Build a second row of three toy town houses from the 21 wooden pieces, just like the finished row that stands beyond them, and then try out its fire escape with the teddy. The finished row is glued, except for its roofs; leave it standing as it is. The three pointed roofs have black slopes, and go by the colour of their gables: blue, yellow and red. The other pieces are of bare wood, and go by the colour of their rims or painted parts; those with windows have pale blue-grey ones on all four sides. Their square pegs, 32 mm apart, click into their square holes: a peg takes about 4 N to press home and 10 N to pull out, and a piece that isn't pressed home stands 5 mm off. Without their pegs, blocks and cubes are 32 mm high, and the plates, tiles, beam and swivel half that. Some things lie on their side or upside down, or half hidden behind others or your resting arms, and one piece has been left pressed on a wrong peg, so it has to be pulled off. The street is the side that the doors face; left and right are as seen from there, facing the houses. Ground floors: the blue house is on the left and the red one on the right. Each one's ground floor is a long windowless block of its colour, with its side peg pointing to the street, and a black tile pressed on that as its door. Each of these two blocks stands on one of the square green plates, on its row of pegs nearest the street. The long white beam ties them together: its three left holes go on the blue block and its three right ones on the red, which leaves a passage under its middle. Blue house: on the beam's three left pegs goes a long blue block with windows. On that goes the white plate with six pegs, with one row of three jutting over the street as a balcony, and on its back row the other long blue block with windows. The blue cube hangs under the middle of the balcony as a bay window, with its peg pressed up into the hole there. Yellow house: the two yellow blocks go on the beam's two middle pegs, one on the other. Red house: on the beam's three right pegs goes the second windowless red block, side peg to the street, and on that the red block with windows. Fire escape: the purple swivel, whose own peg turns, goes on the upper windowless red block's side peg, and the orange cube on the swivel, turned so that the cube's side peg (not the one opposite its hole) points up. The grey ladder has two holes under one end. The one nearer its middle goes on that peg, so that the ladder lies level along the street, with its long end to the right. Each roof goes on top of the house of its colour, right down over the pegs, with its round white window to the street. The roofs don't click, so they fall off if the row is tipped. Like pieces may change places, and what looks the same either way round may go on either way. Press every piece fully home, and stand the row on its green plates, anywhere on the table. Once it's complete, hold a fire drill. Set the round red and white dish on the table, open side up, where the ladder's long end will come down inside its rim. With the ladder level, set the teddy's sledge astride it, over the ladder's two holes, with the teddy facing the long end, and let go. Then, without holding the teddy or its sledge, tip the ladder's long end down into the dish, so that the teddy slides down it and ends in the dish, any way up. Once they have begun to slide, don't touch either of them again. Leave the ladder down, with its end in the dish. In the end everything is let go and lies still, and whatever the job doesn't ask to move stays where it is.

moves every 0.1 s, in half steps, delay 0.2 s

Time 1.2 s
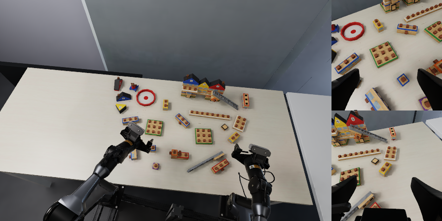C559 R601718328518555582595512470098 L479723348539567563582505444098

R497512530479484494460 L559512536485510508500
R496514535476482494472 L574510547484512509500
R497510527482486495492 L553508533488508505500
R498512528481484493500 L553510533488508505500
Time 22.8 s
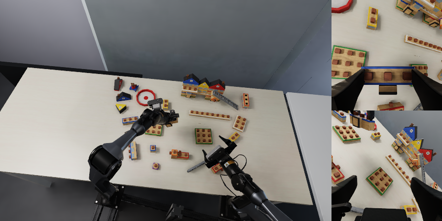C559 R563721334471547583575457550097 L505728372531584545594466500077

R541538461463514503500 L442534495519510531490
R534532470467512502500 L451528496515508526490
R528526475469512501500 L454538496511510525490
R527522479469512498500 L456548496507510526490
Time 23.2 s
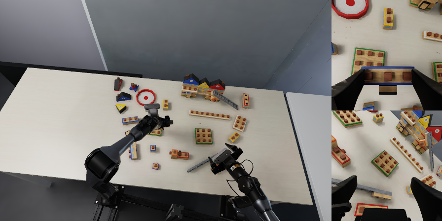C559 R569727328475559577578466552097 L497733371519585549598481495077

R525520480470512500500 L459550496507510526490
R528526480463512498500 L472554498503508521490
R527534479456514499500 L486560502499506514490
R519526486466512501500 L496546504498502507490
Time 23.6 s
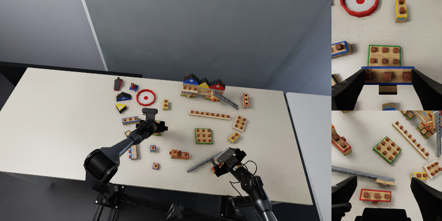C559 R574730324480570568581472552097 L489741369510586551599495489077

R519528486465510499500 L500526503
R521530484459510499500 L501508504
R519534486455510500500 L501504504
R518536487456510499500 L501504504
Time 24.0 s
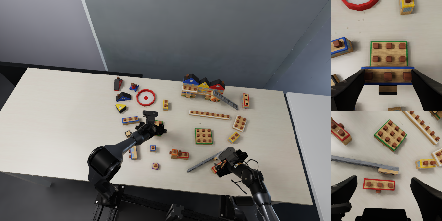C559 R577734321484582555583481553097 L488747369506587549599500488077

R515530490462508499500 L501504504
R510526494470506500500 L501504501
R506522495476504500500
R503522497480504502500
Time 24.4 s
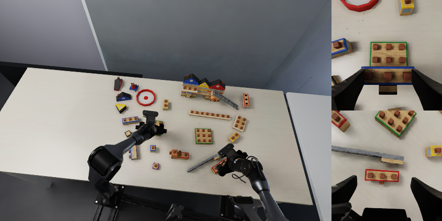C559 R579739319487592537584491553097 L488747369507586550599500488077

R503522497480504502500
R503522497480504502500
R503516497483504502500
R501508499487504501500
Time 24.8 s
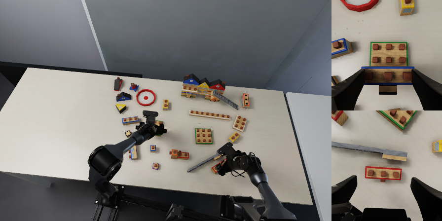C559 R580743319487595528585496553097 L488747369506586550599500488077

R501504499491504502500
R501504499493504501500
R501504499493502501500
R501504499494502502500
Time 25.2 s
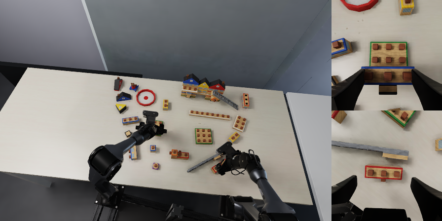C559 R580744319488596525585497552097 L488747369506586550599500487077

hold
hold
hold
hold
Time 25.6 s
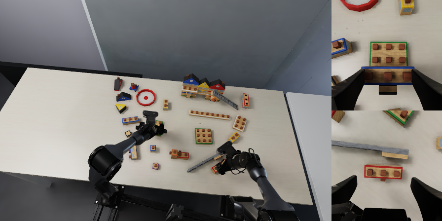C559 R580744319488596523586499551097 L488747369506586550599500487077

hold
hold
L501502499
L502504496500502500490
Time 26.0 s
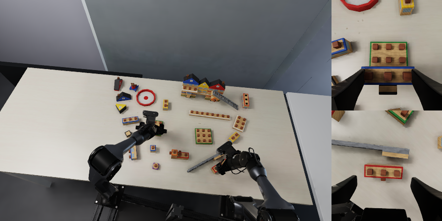C559 R580745319487597522586499552097 L488747369506586550599500487077

L500510497
L501514499
L500510500
L500506500
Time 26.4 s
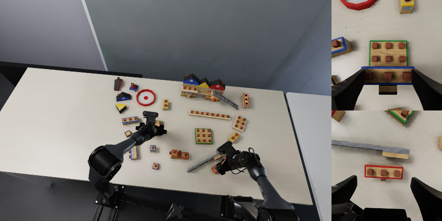C559 R580745319487597522586500552097 L488748369507586550599500487077

L499504499
hold
hold
hold
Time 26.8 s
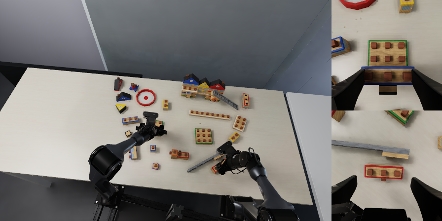C559 R580745319487597522586500552097 L488749369507586550599500487077

L499506501
L499510501
L487536488491498505490
L476556476484494512490
L468574467479494516490
L453592453470490521490
L441612440463488527490
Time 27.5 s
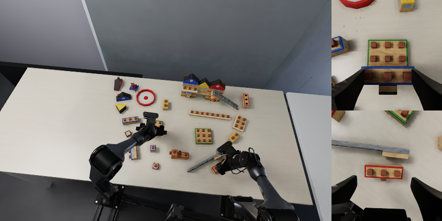C559 R580745319487597522586500552097 L488750369507586550599500486077

L437610435463488527490
L424618420457486533490
L425616422457486533490
L427614423457488533490
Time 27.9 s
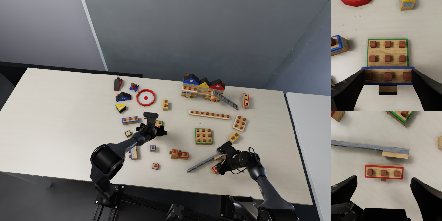C559 R580745319487597522586500552097 L488751369506587550599500487077

L427614423458488531490
L427614423460488533490
L427614423460488533490
L427614423460488533490
L427614423460488533490
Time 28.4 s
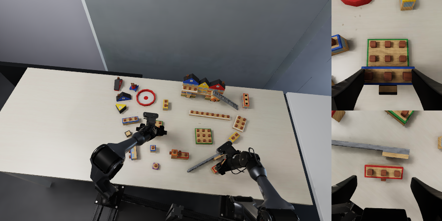C559 R580745319487597522586500552097 L488751369507587549599500487077

L427614423460488533490
L427614423460488533490
L427614423460488533490
L427614423460488533490
L427614423460488533490
L427614423460488533490
L500500500500500500490
hold
L500508500
L493520495493498507490
L496516496494500505490
L496512496497500503490
L495496494499498501490
L493478493497494500490
L491486490497486503490
L489492488494478502490
L493494493496482501490
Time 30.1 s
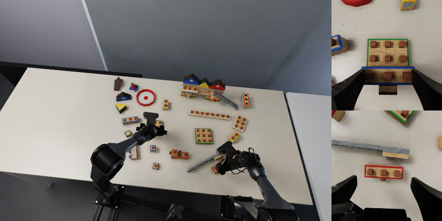C559 R580745319487597522586500552097 L488751369506587549599500488077

L493500498499488501490
L496506501
L496512501
L496518501
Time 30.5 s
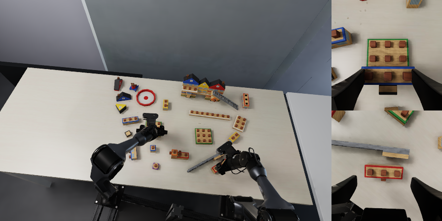C559 R580745319487597522586500552097 L488751367502588548600500496077

L496518498
L495518497
L493516495
L493516495
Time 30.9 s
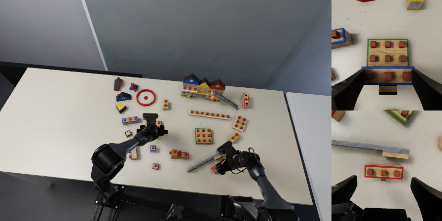C559 R580745319487597522586500552097 L488751368502587549600500497077

L493516495
L493516495
L493516495
L493514495
L493512495
L493512495
L493512495
L495512494
L495512494
L493512495
L493512495
L493512495
L493512495
R497518500 L493512495497500503521
R494538500 L495512494497500503521
R494550500 L493500493497500503514
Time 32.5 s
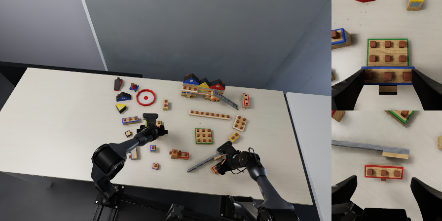C559 R580745319487597522586500552097 L488751368502587549600500497080

R494552505 L488488489496496504500
R497546508 L488470484496496504500
R497540508 L490452482
R498526507 L471438491499486496500
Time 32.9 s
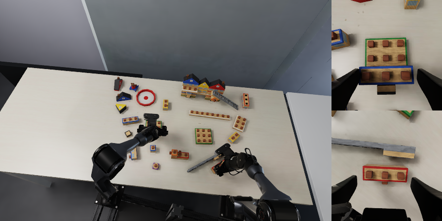C559 R580753318487597520586501551097 L488752367500588548600503495097

R498514504 L450428504502480490500
R499506501 L443432511505478488500
R497504500 L433444511498470489500
R497504500 L423456507491466490500
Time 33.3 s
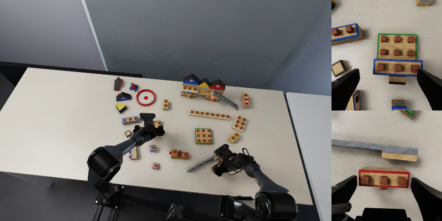C559 R580756319487597521586501551097 L482747365496589545600503502097

L422470502482464489500
L428474503479464489500
L439480503477468486460
L445488504475470484460
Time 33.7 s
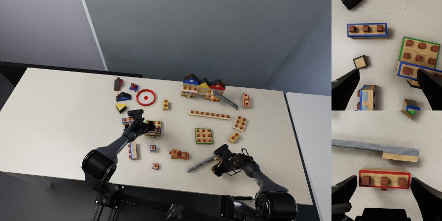C559 R579756319487597522586500551097 L469745366491593536598501521097

L449500500474472483473
L452506500474472483493
L473498503484482488500
L480500504487484488500
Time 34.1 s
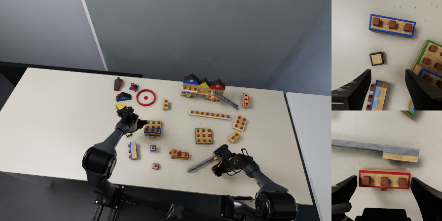C559 R579756319487597522586500551097 L458746365492598519593501538057

L486504505487488488500
L484506506487486488500
L490500506491490490500
L495496507493494493500
